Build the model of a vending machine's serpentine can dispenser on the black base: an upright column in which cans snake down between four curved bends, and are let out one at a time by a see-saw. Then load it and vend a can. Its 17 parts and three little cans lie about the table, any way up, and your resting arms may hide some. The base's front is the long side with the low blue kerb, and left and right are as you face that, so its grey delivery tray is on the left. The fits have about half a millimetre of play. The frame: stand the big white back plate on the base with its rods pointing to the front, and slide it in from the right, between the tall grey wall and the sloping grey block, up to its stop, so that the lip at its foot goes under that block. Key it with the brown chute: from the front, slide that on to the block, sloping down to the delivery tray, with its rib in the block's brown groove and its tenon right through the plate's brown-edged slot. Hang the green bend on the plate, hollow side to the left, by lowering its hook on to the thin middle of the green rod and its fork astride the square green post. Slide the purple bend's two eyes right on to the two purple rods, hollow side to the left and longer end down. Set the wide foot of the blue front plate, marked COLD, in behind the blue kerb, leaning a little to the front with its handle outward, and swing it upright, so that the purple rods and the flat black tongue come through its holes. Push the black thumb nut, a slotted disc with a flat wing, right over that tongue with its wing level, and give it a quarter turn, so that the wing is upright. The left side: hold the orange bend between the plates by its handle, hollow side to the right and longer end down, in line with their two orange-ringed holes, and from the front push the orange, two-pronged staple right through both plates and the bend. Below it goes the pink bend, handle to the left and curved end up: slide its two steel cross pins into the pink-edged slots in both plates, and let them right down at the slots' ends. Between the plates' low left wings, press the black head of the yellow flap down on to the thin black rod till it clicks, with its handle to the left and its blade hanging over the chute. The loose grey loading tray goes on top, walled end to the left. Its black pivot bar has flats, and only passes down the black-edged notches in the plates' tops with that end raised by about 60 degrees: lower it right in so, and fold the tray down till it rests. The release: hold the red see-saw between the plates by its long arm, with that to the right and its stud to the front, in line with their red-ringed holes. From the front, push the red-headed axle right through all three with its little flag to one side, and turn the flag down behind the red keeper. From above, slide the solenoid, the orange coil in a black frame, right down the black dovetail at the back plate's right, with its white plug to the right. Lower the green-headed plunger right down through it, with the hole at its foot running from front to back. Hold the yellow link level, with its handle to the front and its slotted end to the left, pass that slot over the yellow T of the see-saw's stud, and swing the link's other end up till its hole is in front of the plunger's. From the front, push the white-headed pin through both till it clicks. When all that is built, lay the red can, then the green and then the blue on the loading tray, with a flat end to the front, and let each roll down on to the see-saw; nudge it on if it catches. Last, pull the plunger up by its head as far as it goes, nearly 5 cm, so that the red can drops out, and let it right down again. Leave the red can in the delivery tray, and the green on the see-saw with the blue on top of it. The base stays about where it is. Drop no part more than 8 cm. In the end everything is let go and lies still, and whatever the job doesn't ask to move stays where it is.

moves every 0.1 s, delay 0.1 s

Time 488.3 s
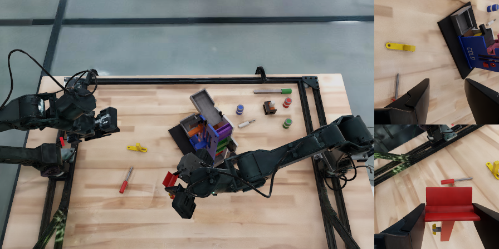C564 R486708306421560512537532587043 L445710343559579516580440499033

hold
L502500498501502500500
L507500496502506498500
L515501493504512496500
L523501490507518495500
L528502484509524494500
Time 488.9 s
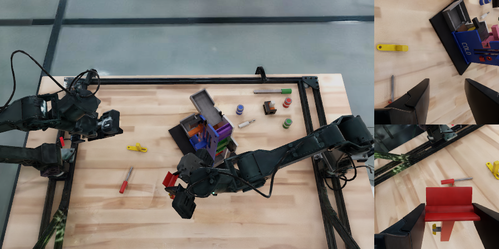C564 R486708306421560512537532587043 L449710342564576513577437488033

L530501481511527492500
L531501478512529489500
L531501475514530488500
L529500473515531487500
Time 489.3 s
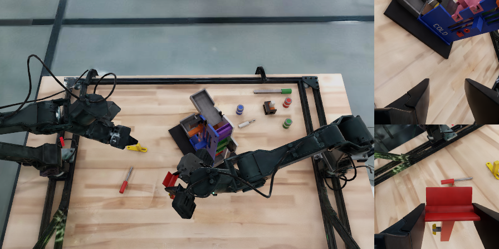C564 R486708306421560512537532587043 L461710334575566497557434451033

L525500472516530486500
L522499472515528485500
L518499474515525485500
L513499477513522486500
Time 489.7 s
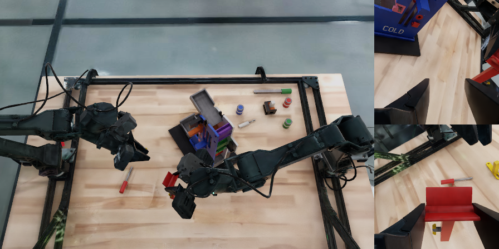C564 R486708306421560512537532587043 L472710322581553477518440422033

L510499480511518488500
L506500484508513491500
L503500491505508494500
L501500497502503498500
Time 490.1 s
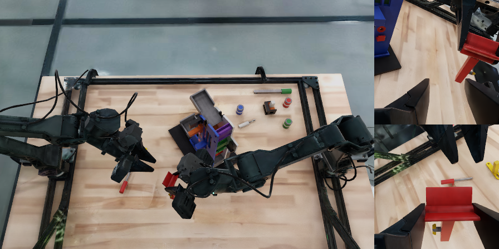C564 R486708306421560512537532587043 L476709315582545465490451413033

hold
hold
hold
hold
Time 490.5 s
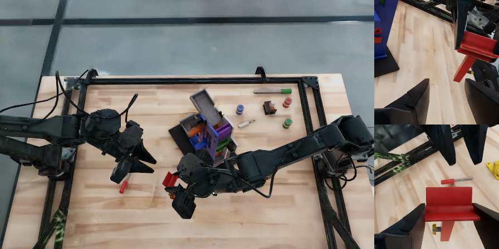C564 R486708306421560512537532587043 L476709315582545464488452413033

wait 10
L501500495503504497500
L503499491505507494500
L503501490505508493500
L502500493503506495500
L501501494504505496500
